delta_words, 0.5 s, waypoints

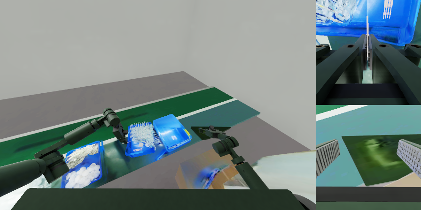R 412 735 564, -1 66 76, 100 4 -2, 85. L -262 750 448, 9 99 4, 24 1 -97, 2. Base. Camera 835, 0 63 78, 100 0 0

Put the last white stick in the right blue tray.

R right 0 L right 31 down 5 tipaway 1 cw 1 tipright 2 close 2 B500500499
